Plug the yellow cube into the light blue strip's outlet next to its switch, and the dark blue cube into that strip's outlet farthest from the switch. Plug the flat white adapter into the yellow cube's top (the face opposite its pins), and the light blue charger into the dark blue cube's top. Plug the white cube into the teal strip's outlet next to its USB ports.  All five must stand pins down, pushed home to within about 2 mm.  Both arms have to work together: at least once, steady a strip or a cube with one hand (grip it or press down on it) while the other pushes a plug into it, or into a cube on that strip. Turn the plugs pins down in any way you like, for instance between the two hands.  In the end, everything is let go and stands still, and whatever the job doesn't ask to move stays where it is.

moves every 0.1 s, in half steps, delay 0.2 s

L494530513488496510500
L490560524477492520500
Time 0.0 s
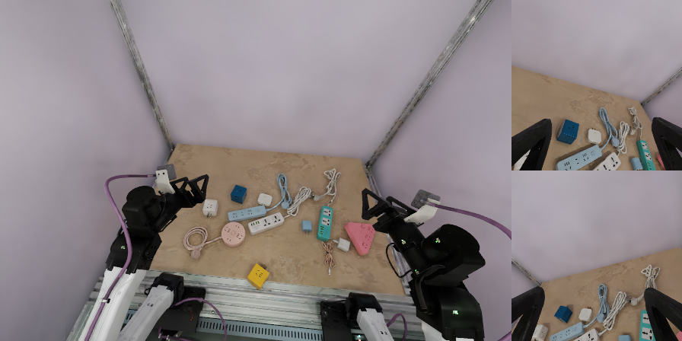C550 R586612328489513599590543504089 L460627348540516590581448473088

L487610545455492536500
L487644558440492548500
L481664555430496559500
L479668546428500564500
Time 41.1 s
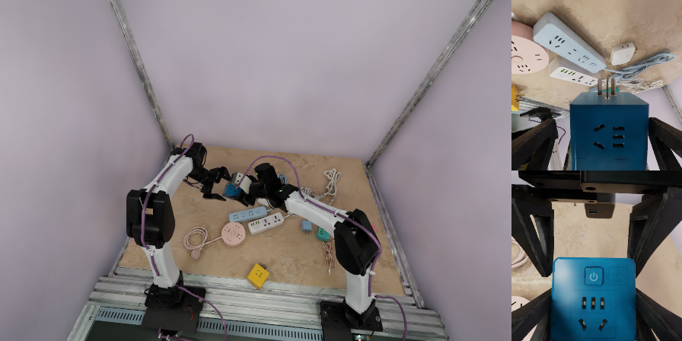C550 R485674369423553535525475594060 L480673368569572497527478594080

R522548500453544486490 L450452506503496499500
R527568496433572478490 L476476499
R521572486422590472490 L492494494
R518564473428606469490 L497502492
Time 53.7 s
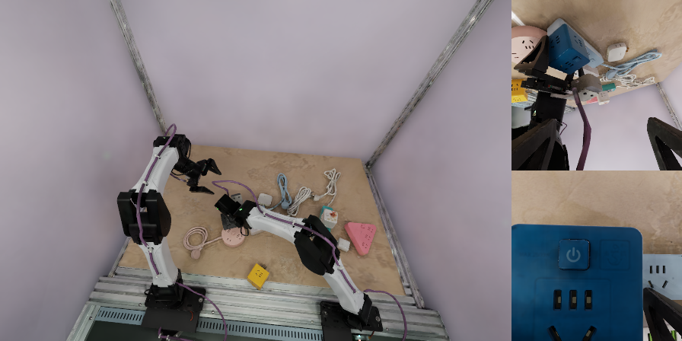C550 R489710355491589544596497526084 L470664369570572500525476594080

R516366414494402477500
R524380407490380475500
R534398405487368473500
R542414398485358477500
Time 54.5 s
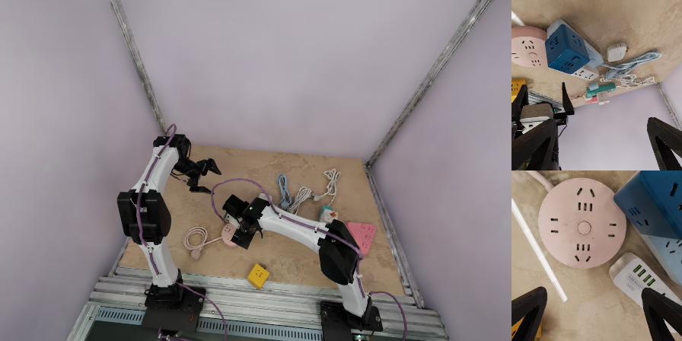C550 R500698332489598514535491593084 L470664369570572500525476594080

R555400389481350520500
R553400390481356529500
R550400391482360536500
R534420414491386540500
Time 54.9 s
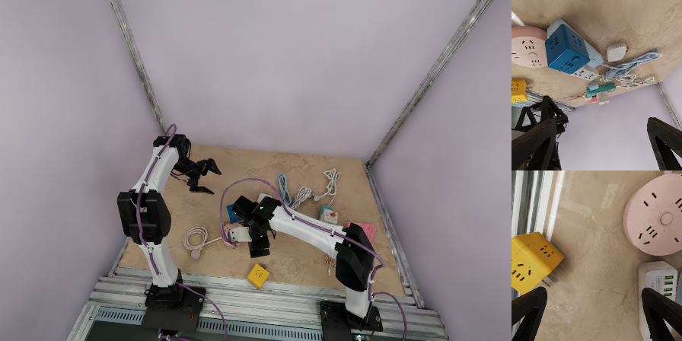C550 R508692318488599492469504595084 L470664369570572500525476594080

R521438435498410544500
R511478452500442536500
R502510465502466528500
R496518471502480519500
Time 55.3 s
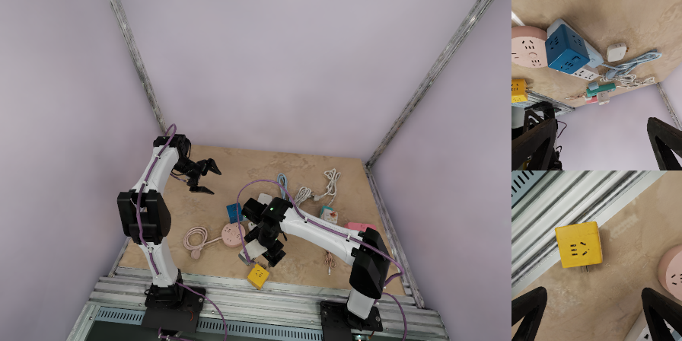C550 R514688307485596476426505567084 L470664369570572500525476594080

R495514475502488514500
R486486484503492517500
R481472488503494517500
R479460492504494518500
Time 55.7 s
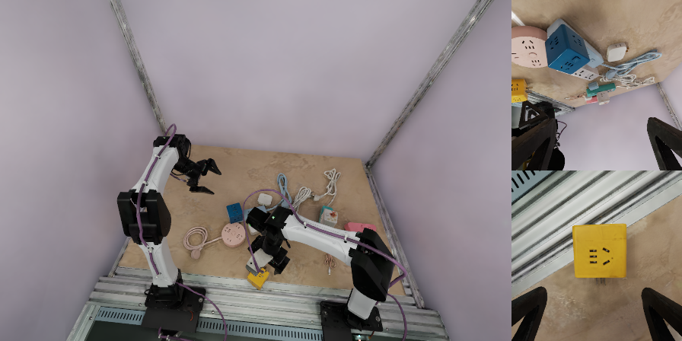C550 R517697303487595471421507560084 L470664369570572500525476594080

R481458493505494516500
R484458492504494515500
R486458493504494515500
R487460494504496513500
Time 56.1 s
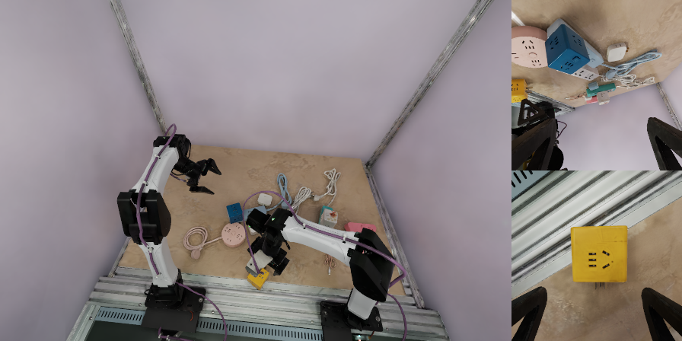C550 R517698303486595471420506560084 L470664369570572500525476594080

R488464496504498511500
R492476498503498508500
R495490502
hold
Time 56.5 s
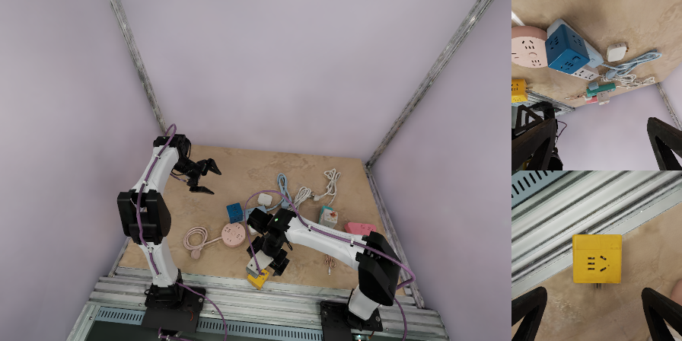C550 R515693301481594472419500558084 L470664369570572500525476594080

hold
hold
R504504502
R504504502
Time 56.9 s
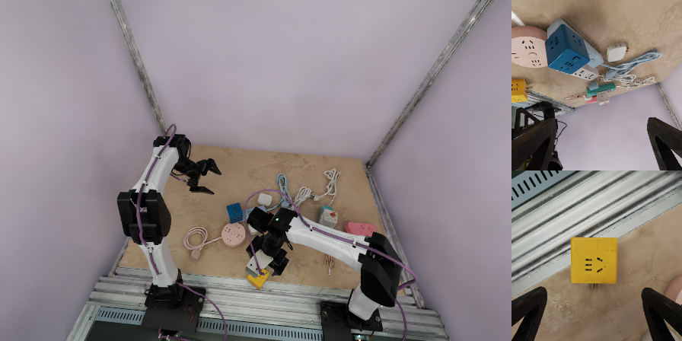C550 R515692302479594473418499557084 L470664369570572500525476594080

R502504501
R502504501
R501504503
R501504503
R501504503
R486516506503504504500
R470530512507504508500
R465556503507504508500
R468582488504504504500
R483596471499502497500
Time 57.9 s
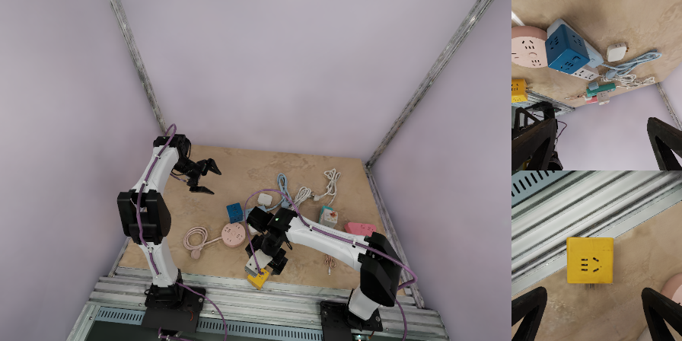C550 R513693303477594474418496558084 L470664369570572500525476594080

R490596466496500494500
R496574476498502495500
R501556480498502495500
R503534486
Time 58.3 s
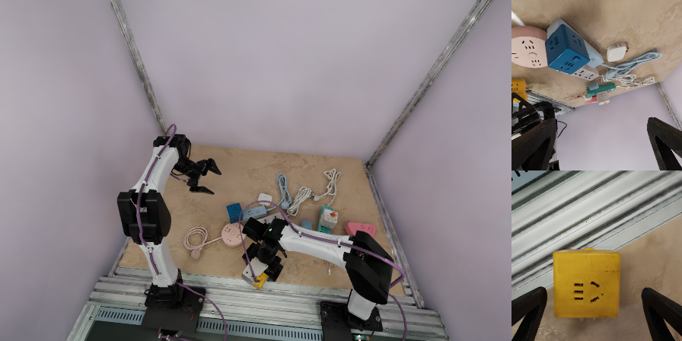C550 R511705299479594473418498557084 L470664369570572500525476594080

R501522489
R503518490
R504518491
R506518492
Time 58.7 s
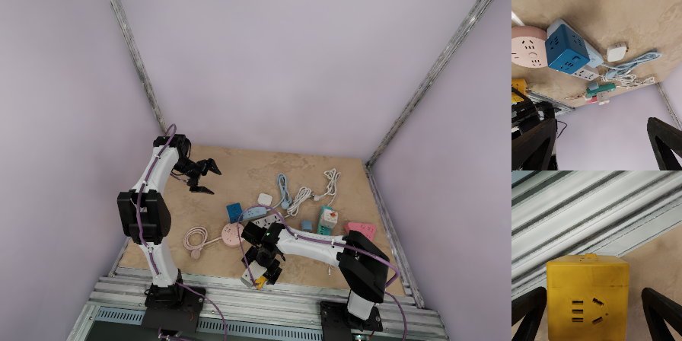C550 R511708298480594472418499557084 L470664369570572500525476594080

R507518490
R506516492
R504510496
R502504501
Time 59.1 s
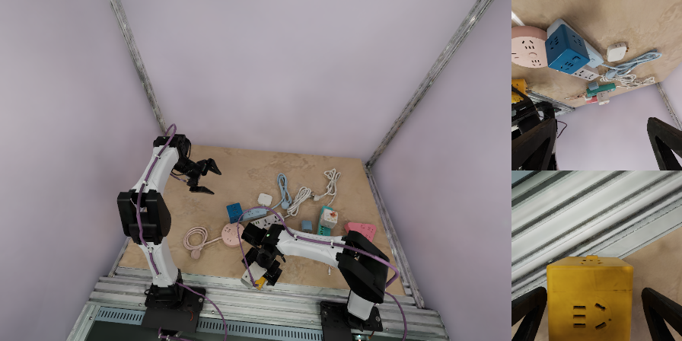C550 R511709297480594472418500557084 L470664369570572500525476594080

hold
hold
hold
hold
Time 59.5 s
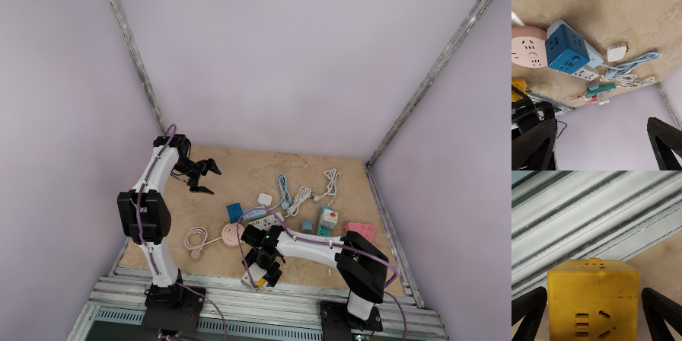C550 R511710296480594472418500558084 L470664369570572500525476594080

R501500503501500498460
R502500501501500498460
R502500501500500500460
R502500501500500500460
R502500501500500500460
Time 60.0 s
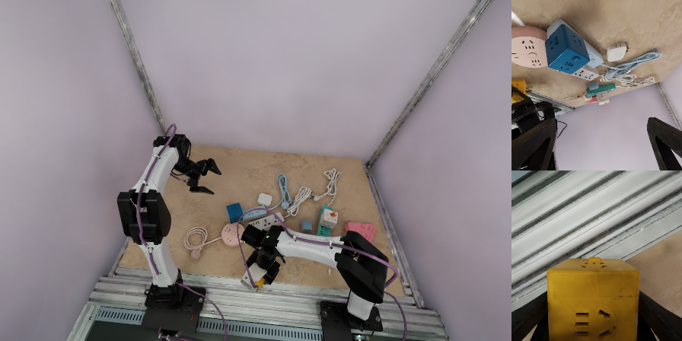C550 R511710296481594472418500558060 L470664369570572500525476594080

R502500501500500500460
R513490493496500494490
R525478486493500487490
R516440490491506491490
R504402496491514496490
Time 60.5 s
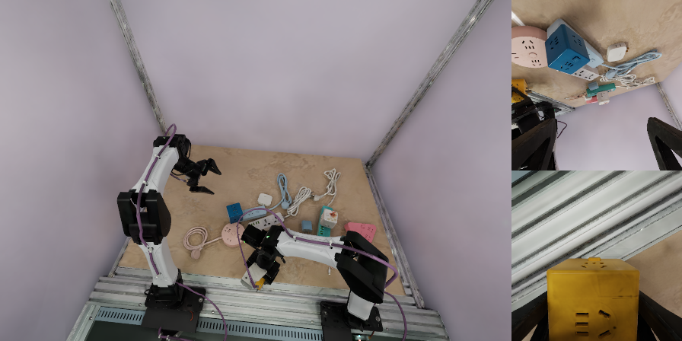C550 R511710296481594472418500558060 L470664369570572500525476594080

R459372542496540518490 L511494501519520498500
R417350586502564541490 L521488499537538494500
R410358632497588555490 L544476497563566489500
R416372664489604562490 L563466495581584485500
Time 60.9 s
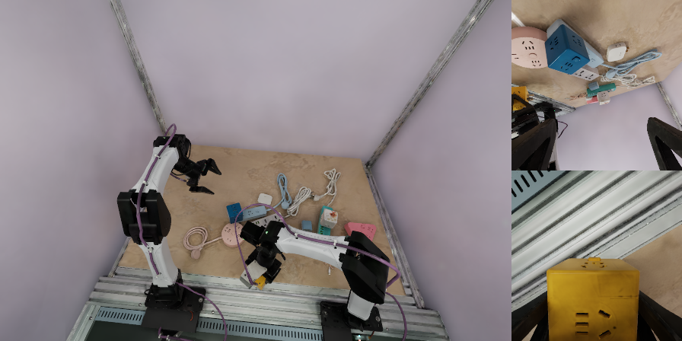C550 R511702297482594471423505564060 L470664369570572500527474593080

R432380681483606565490 L582456492595598480500
R442376688480604571490 L591446492603604478500
R454358690484596577490 L592444495608602476505
R466346689487590581490 L590444498609598474505
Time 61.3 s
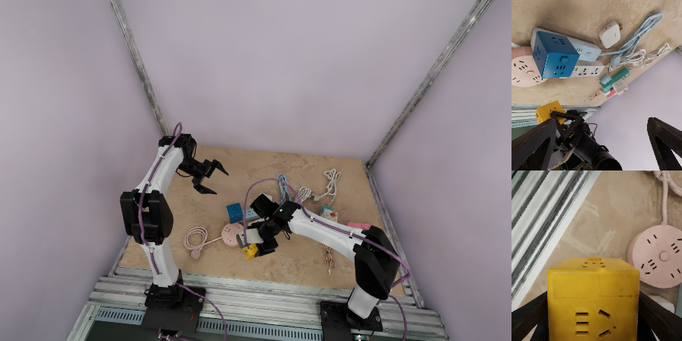C550 R505692320454588486464497593060 L476662367572569496554447566080

R489346678490576578490 L589462495592582477500
R507344669495566573490 L591472496578568478500
R513362631502546559490 L579488490551548483500
R512380597508530547490 L564500483530532486500
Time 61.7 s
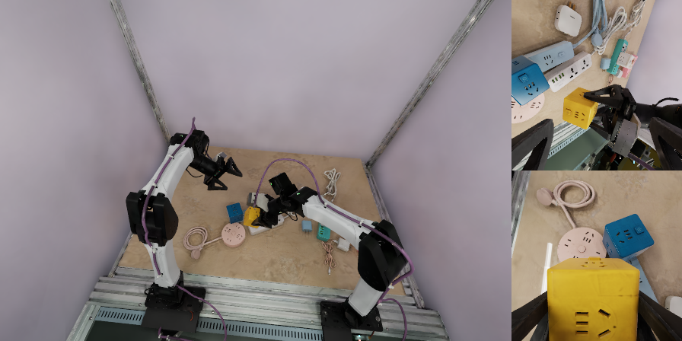C550 R507682347432573507514503599060 L488657366576564493565424511085

R495404555512512535490 L540502487516518490500
R481418529513502527490 L524498492511510492500
R476424517515496523490 L514486498511506492500
R479426516516496521490 L513482497511506492500
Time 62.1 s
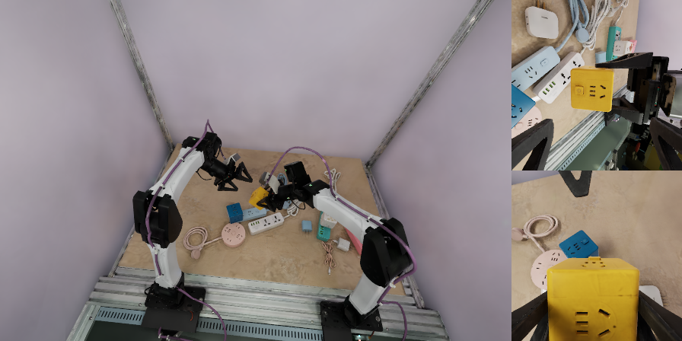C550 R512675360426564520534509594060 L496659364577563488562422492085

R479428516519494521490 L511484496508506493500
R480428517520494519490 L512486495508506493500
R481432515518494518490 L511488496505506494500
R487444513515496514490 L508490497504504496500
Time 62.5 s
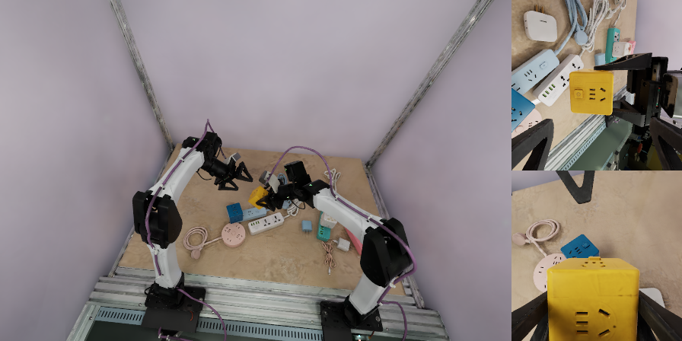C550 R511673361424562520534510594060 L497658364578562489561422489085

R495464506512498508490 L505494498
R502482501505500503490 L503496499
R504490497
R505494498
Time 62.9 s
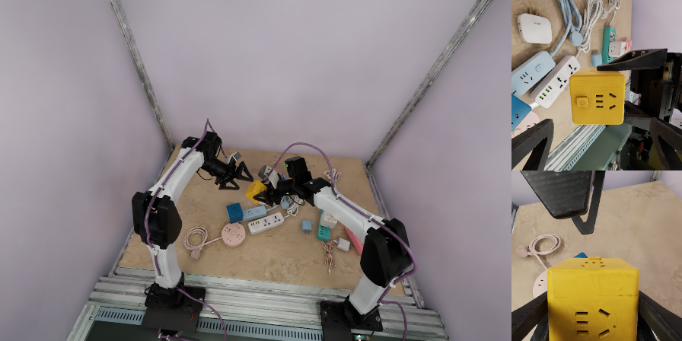C550 R508667363419555522531506595060 L497657364579561489559420487085

hold
R503504499
R503508499
R503508499
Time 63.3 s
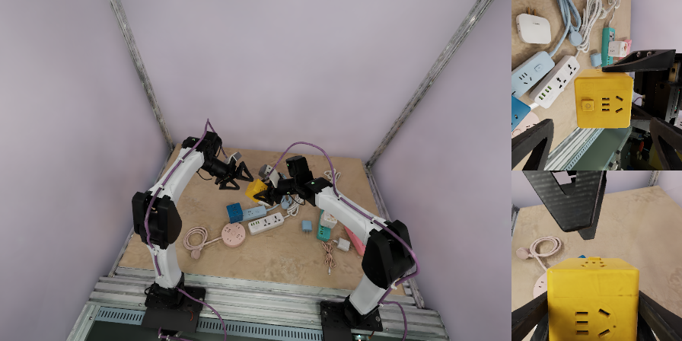C550 R508665363419554523531505595060 L497657364579560489559420486085

R503508499
R503508499
R503508499
R502506501
R502506501
R502506501
R501504503
R501504503
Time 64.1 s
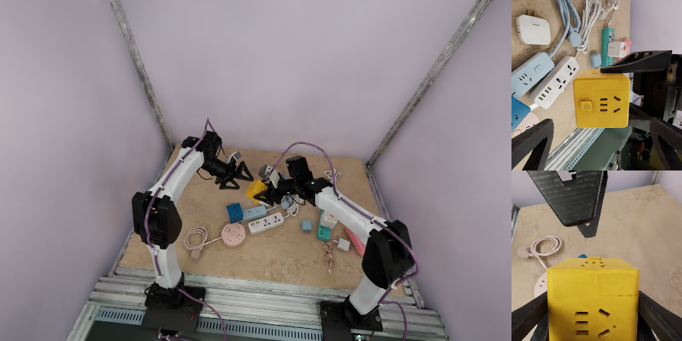C550 R508665362419554523531506595060 L497656364579560490559420486085

hold
L516508513503496499500
L532514525508492497500
L550534516505494498500
L561552499500496500500
L548554488495498502500
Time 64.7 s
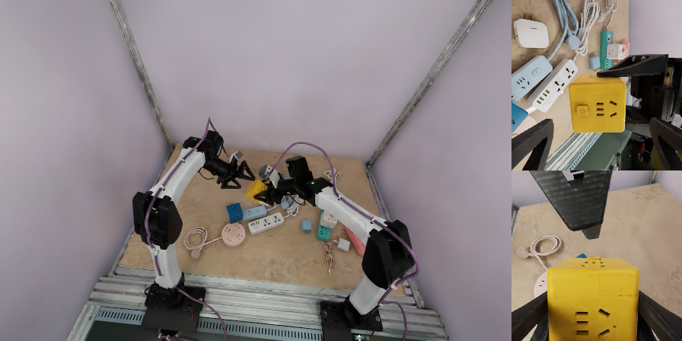C550 R508665363420555523531506595060 L500657365580560491558420485085

L535548488496498504500
L513530500
L501520507500494504500
L496516509502494505500
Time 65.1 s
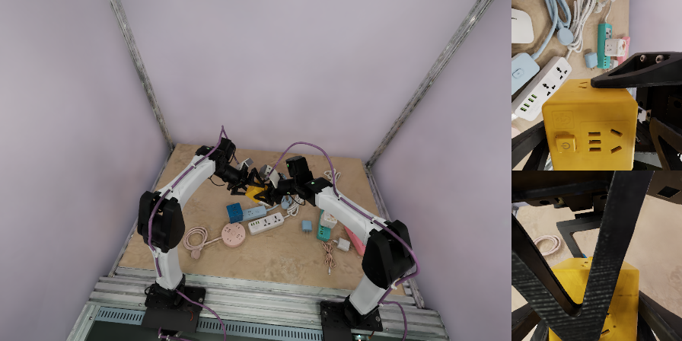C550 R508665363420555523531506595060 L509663361580559487557419486085

L494516508502494505500
L495516506502496505500
L493516505500496504500
L493516505500496504500
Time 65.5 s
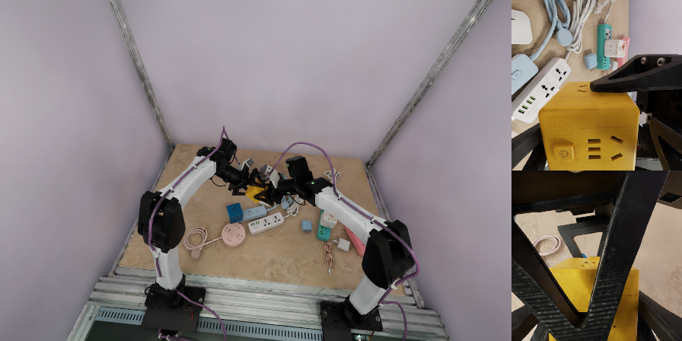C550 R508665363420555523531506595060 L509663361580559487557419486085

L496512504
L496506504
L498500504
hold
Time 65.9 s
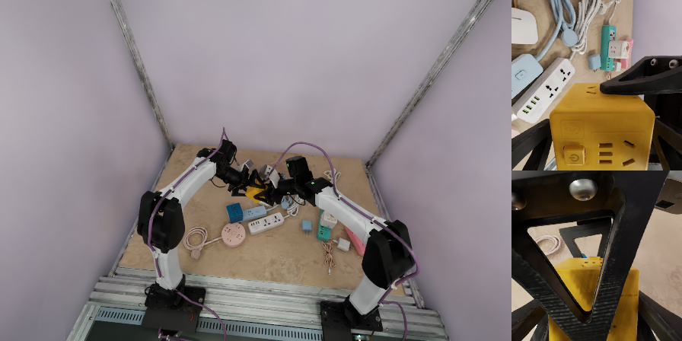C550 R508665363420555523531506595060 L509665361579560488559420487085

hold
hold
hold
L498500499500500500460
L498500499500500500460
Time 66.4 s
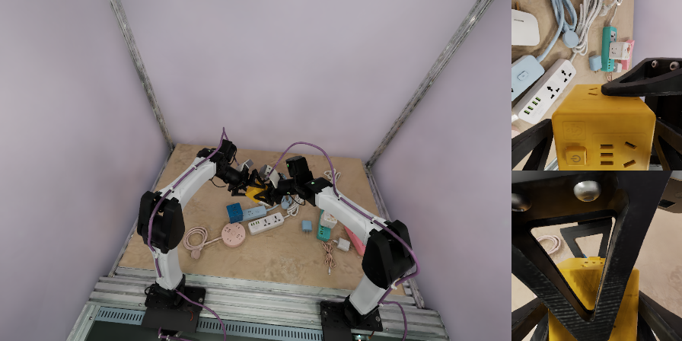C550 R508665363420555523531506595060 L509665362579560489559420487085

L498500499500500500460
L498500499500500500460
L498500499500500500460
L498500499500500500460
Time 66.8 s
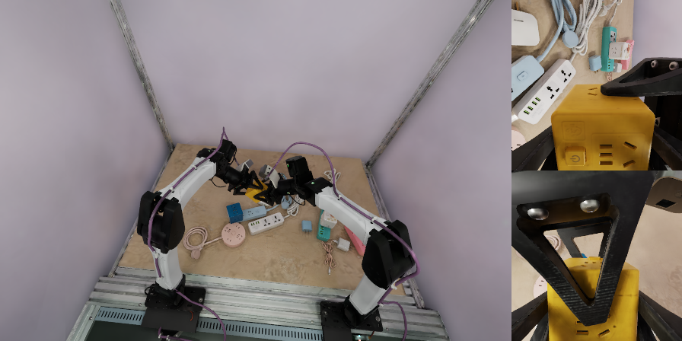C550 R508665363420555523531506595060 L509665362579560489559420487060

R500502500500500500523
R500502500500500500523
R500502500500500500521
hold
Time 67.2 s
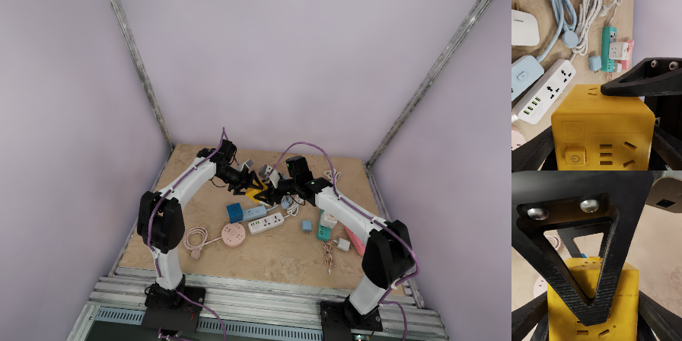C550 R508665363420555523531505595070 L509665362579561489559420487060

L502494501
R501504498 L503496499
L503496499
R516502486495498497500 L502494501
R531500473489496495500 L502496501
R564496470480508490500 L502494501
R594488469473522487500 L502494501
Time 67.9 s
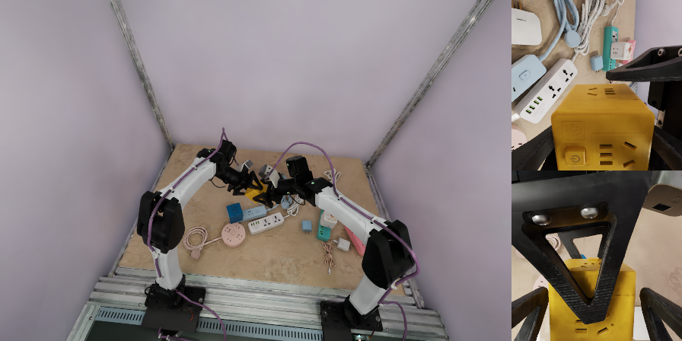C550 R509665363420555523531505595081 L508666362579561489560421487060

R614504472459546479492 L491514500518514513490
R624532475445568472492 L481532502537526529490
R629582470429588462486 L475548501556548548490
R632622463419600455490 L475558501569566563490
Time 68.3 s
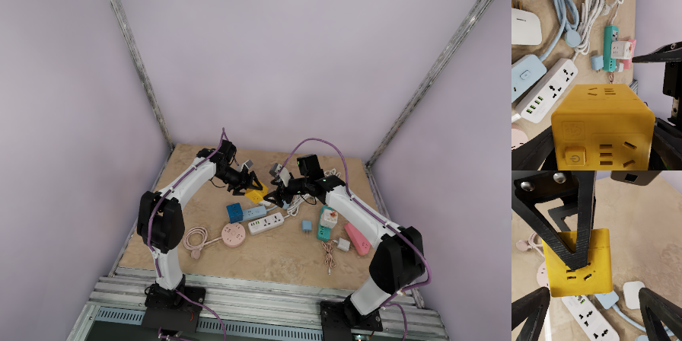C550 R521663362426561527542512590076 L508666362577562489561422484060

R642634448420608449487 L476558499573584572490
R654624438425614445493 L474566498571594578490
R658602434438614445494 L468564502563598580490
R661582433452612445500 L462554508558598580490
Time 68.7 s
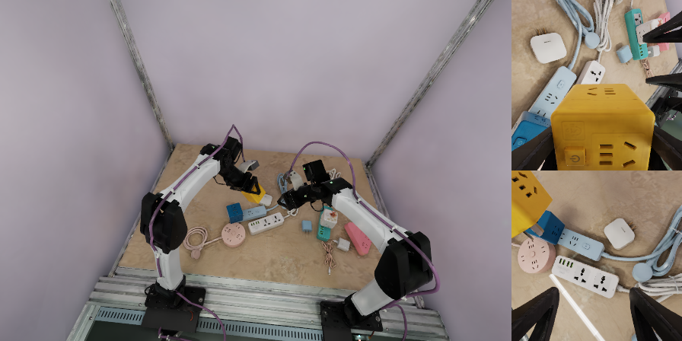C550 R538677359452583529578525557060 L505668362558581495565449443060

R640574438465594449500 L476546517550584565490
R617568444475576456500 L489542521543570553490
R583560454480550468500 L494558517526544538490
R561554459483532476500 L497570514513526527490
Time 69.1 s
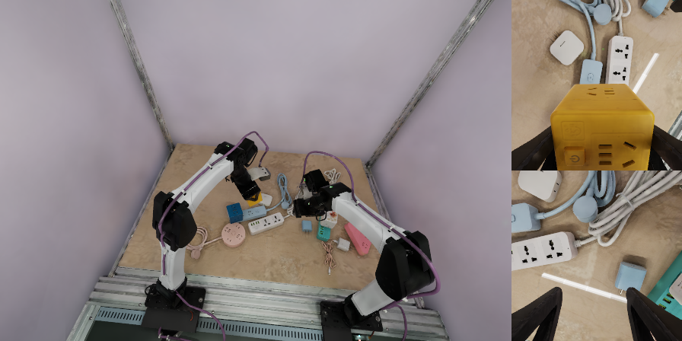C550 R556690352485596523599513511056 L503671363531595502541488410060

R539536470487518485500 L494574508503514521490
R530526477490512488500 L491576500497508519490
R522518482492508489500 L494560499496504516490
R520516483494508490500 L497548501498502513490
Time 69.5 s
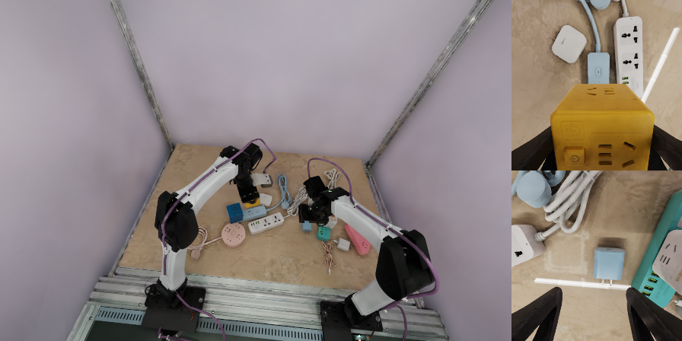C550 R562696348496598519600505497056 L502676363523597505528498404060

R520516483494506490500 L500538504501502512490
R516514481493506492500 L503536504499502511490
R512508486494504495500 L501536503499502511490
R507504490 L501534503499502511490
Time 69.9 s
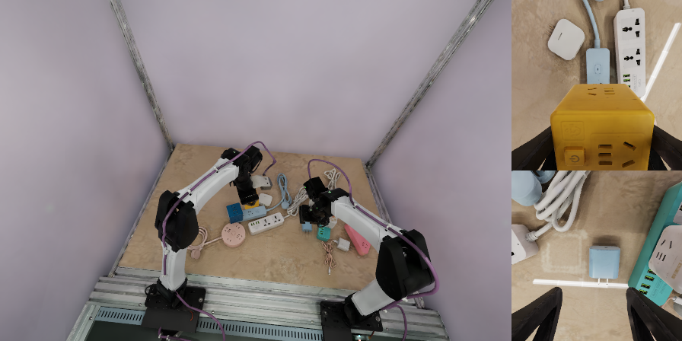C550 R564697347498598518600503494056 L502678363521598504528498404060

R504502493 L500532500499502511490
R503502495 L500526500498500508490
R500502496 L497514501
hold
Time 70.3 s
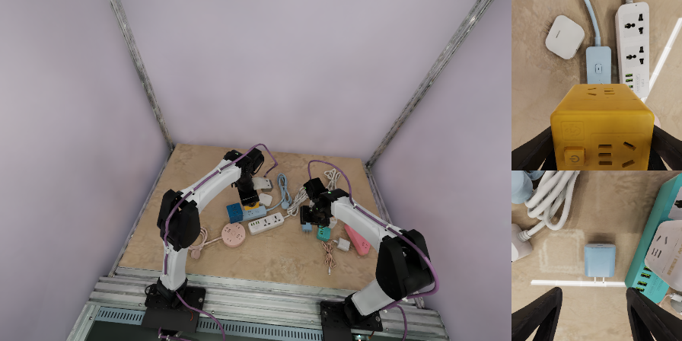C550 R565698346500598518600501493056 L502681363518598504527499404060

L499498502
L498496499
hold
hold
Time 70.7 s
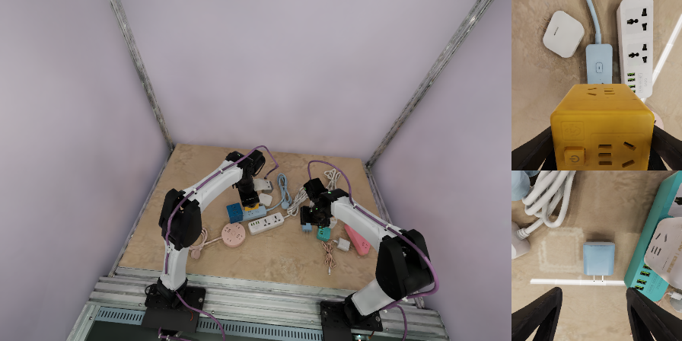C550 R565698346501599517600501493056 L502683363516599504526500404060

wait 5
L504510500
L508522502
L508540502
L507556504
L506560505503498499490
L504558509
L507544513506498496490
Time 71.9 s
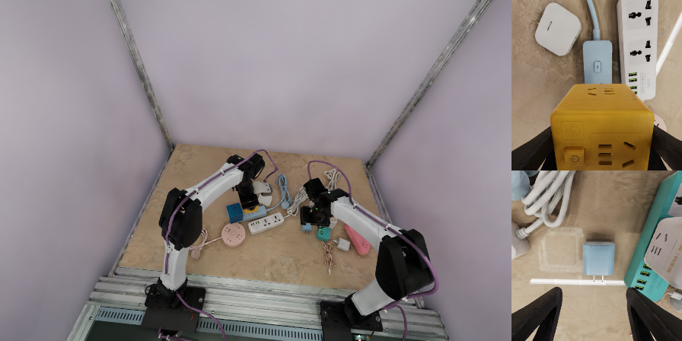C550 R565698346501599517600501493056 L501688362515599502527498404060

L504534513506498496490
L506518514506498496490
L504510513
L506504510
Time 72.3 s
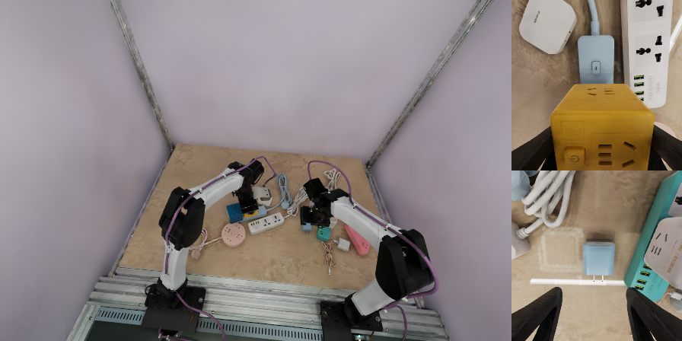C550 R565698346501599517600501493056 L501695362515599503527498404060

L504504506
L502504505
L500504504
L500504504
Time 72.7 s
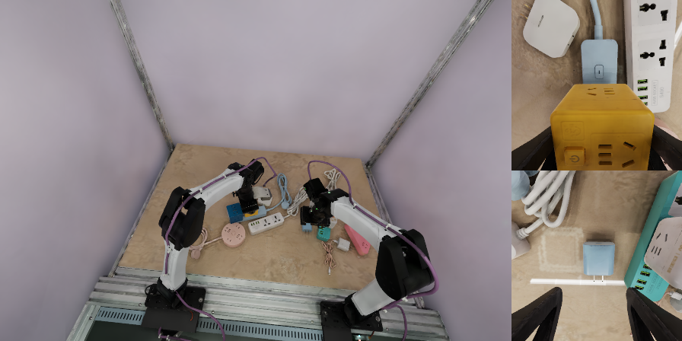C550 R565698346501599517600501493056 L502696363516599504528499404060

hold
hold
hold
hold
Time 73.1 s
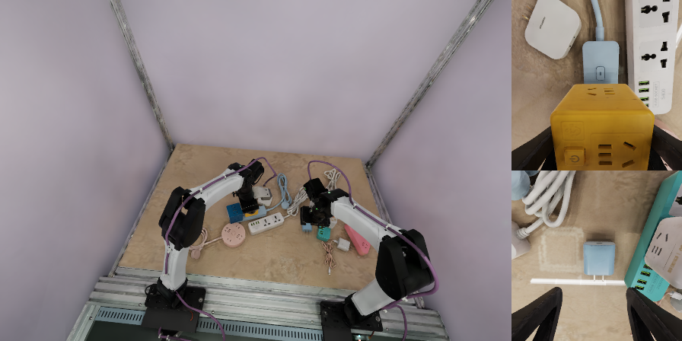C550 R565698346500599516600501493056 L502696363517598505528500404060

hold
L500504500
hold
hold
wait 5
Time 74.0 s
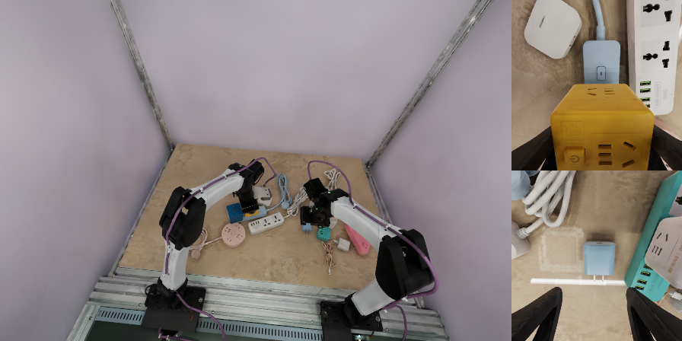C550 R565698346500599516600501493056 L502697363516599505528500404060

L500504500497500501490
L501508498
L501512498
L501512498496500503490
L501508498
L499504497
hold
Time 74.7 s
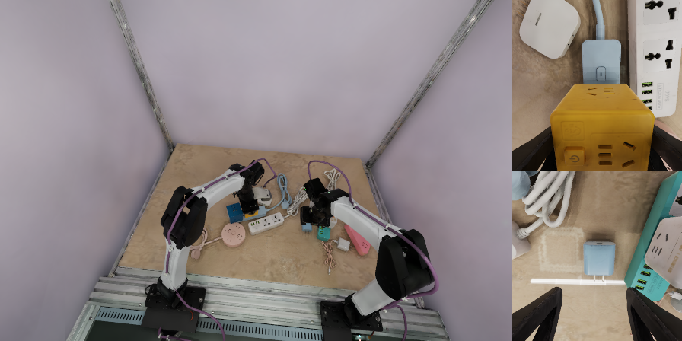C550 R565698346500599516600501493056 L502698363515599504528499404060

L498494499
L498494499
L498494499
L498494499
L500494500
L501494503
L502494501
L499494502
L501496503
L501496503
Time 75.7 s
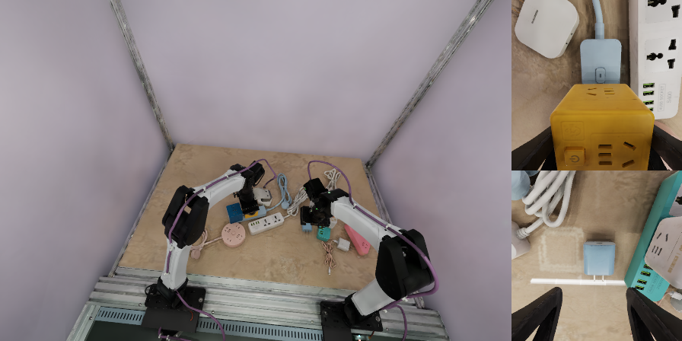C550 R565698346500599516600501493056 L502699363515599503528498404060

hold
hold
hold
hold
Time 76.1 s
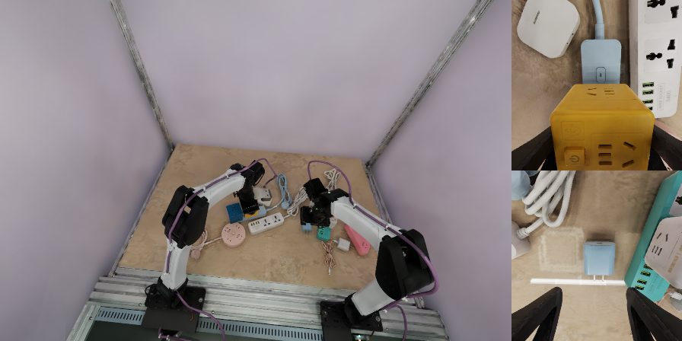C550 R565698346500599516600501493056 L502699363515599503528499404060

L500508500
L500516500502500496490
L501526498
L500536496
L500538496502500496490
L500536496
L498532495
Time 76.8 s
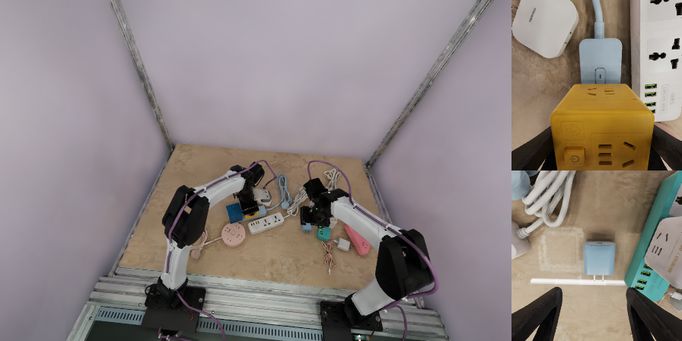C550 R565698346500599516600501493056 L502701363515599503528499404060

L498530495
L499524497
L500522496
L500522496
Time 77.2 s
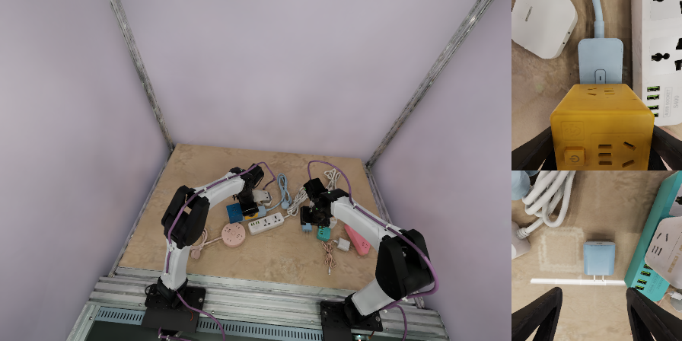C550 R565698346500599516600501493056 L502703363516599504528499404060

L499522497
L499522497
L499522497
L499522497
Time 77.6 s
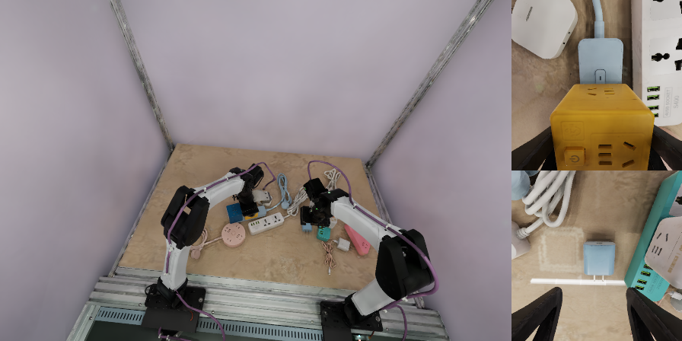C550 R565698346500599516600501493056 L502703363516599504528499404060

L499520497
L499522497
L499522497
L499522497
R496518518506498501500 L499510497500500500527
R492538534512498504500 L500500500500500500527
R497562523504498500500 L500500500500500500525
R505576507496498498500
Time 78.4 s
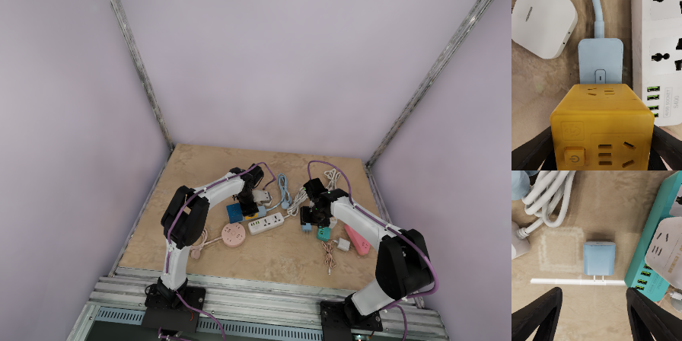C550 R565699346500599517600501493056 L502703363516599504528500404072

R506554501 L489490486494500504500
R503526504 L480478477490502506500
R498504508 L479454479493502505500
R498498508 L482428487
